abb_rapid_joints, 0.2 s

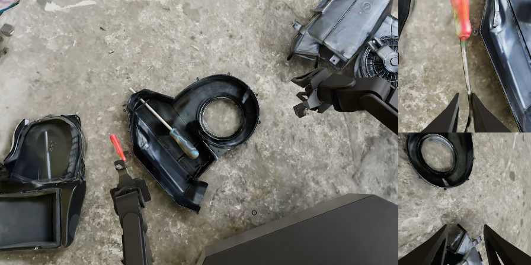R joints -43 32 49 -77 9 52 17, 531 -146 272, 45 43 -78, 83 12 55, 45. L joints 20 -38 -36 65 48 8 -50, 439 384 117, 31 1 -95, -3 -100 -2, 16. Camera 373 196 1465, 11 -4 -99, -34 -94 0
T_ROB_R: MoveAbsJ [-43.1,31.8,48.9,-77.2,8.9,51.6,17.2], vmax, fine, tool0;
T_ROB_R: g_MoveTo 44.5;
T_ROB_L: MoveAbsJ [20.0,-38.1,-36.2,65.0,48.3,7.6,-49.8], vmax, fine, tool0;
T_ROB_L: g_MoveTo 16.0;

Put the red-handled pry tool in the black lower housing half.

T_ROB_R: g_MoveTo 45.0;
T_ROB_L: MoveAbsJ [21.3,-33.0,-36.8,67.9,46.2,15.4,-53.1], vmax, fine, tool0;
T_ROB_L: g_MoveTo 0.0;
